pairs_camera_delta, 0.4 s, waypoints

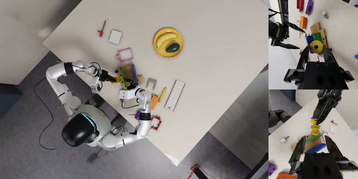R -60 -31 1160, -67 -39 63, 13 -90 -41, 60. L -127 -53 1176, 64 31 70, -70 -13 70, 40. Camera 1327, 0 -4 -100

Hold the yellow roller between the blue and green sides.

R: position x=-9 y=-10 z=+4 rotation rx=+0.5 ry=+1.2 rz=-0.8 grip=+1 | L: position x=+4 y=+0 z=-2 rotation rx=+1.3 ry=+1.9 rz=+1.1 grip=-40
